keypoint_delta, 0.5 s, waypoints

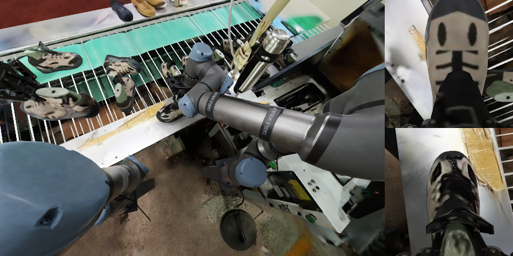R -8 619 363, -24 97 -9, -36 0 93, 42. L -493 431 256, 21 98 1, -7 0 100, 35. Camera 757, 9 94 32, 99 -10 0

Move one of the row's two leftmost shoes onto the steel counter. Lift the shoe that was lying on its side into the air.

R507501502507501477490501521 L608475518502499464497500534
